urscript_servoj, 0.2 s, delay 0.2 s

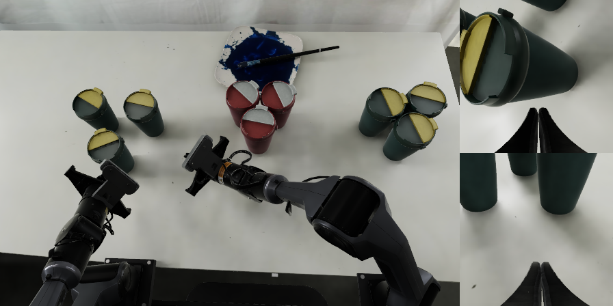R joints 48 125 -69 -10 -25 3, 307 174 62, 45 77 -45, 88 -48 6, 0. L joints 8 54 -10 54 8 -2, 228 359 119, 71 24 -66, -42 -62 -67, 0. Camera -2 -13 843, 38 10 -92, 6 -99 -8
servoj([0.8377, 2.1897, -1.2025, -0.1667, -0.4396, 0.0522]) # right
rq_move(255) # right
servoj([0.1350, 0.9445, -0.1670, 0.9490, 0.1325, -0.0359]) # left
rq_move(255) # left

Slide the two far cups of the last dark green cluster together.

servoj([0.8000, 2.5337, -1.7390, 0.1045, -0.3633, -0.0789]) # right
servoj([0.3489, 1.0309, -0.2556, 0.8694, 0.2655, -0.3809]) # left
